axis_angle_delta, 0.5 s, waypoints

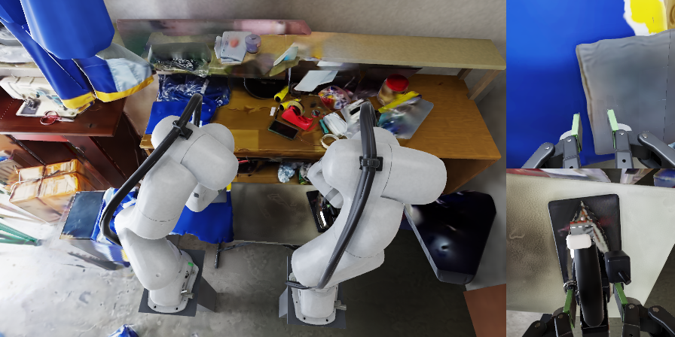R 314 -373 22, 8 3 -100, 24 -97 -1, 51. L 338 211 -67, 1 0 -100, 100 9 1, 35. Camera -190 -46 1113, 52 3 -86, 7 -100 0

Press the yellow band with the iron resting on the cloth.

right position: 0.0 0.3 -1.6; rotation: -0.55 -0.83 -0.07 0.3; gripper: 3.2
left position: 0.3 7.4 5.2; rotation: -0.01 0.00 -1.00 26.2; gripper: 3.5
